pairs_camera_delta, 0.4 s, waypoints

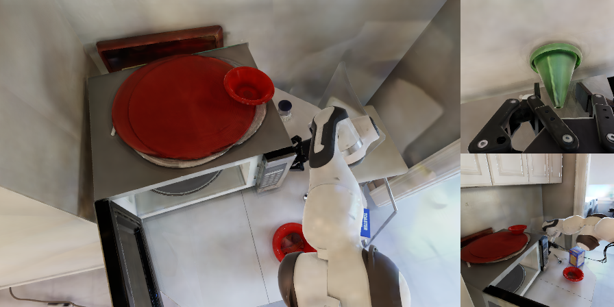R 193 24 964, -67 31 67, -6 88 -47, 52. Camera 923, 0 -45 -89

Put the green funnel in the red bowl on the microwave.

position x=+1 y=+0 z=+3 rotation rx=+0.7 ry=+0.2 rz=-0.5 grip=+1
